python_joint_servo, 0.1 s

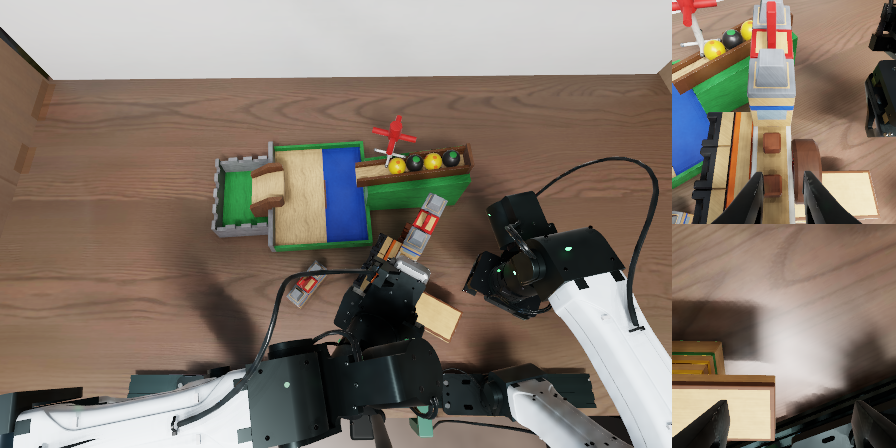R joints 13 68 55 -77 2 40, 171 -218 152, 1 -3 -100, -47 -88 2, 56. L joints -81 68 61 -39 -38 -35, 158 -41 284, 70 -43 -56, -50 -86 4, 20. Camera 60 37 806, 34 2 -94, 0 -100 -2
right.servo_j([0.220, 1.182, 0.959, -1.342, 0.028, 0.695])
right.gripper.move(0.056)
left.servo_j([-1.413, 1.183, 1.069, -0.688, -0.663, -0.606])
left.gripper.move(0.020)

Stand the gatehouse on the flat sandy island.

right.servo_j([0.220, 1.174, 0.926, -1.330, -0.001, 0.699])
right.gripper.move(0.057)
left.servo_j([-1.396, 1.205, 1.025, -0.650, -0.669, -0.587])
left.gripper.move(0.019)
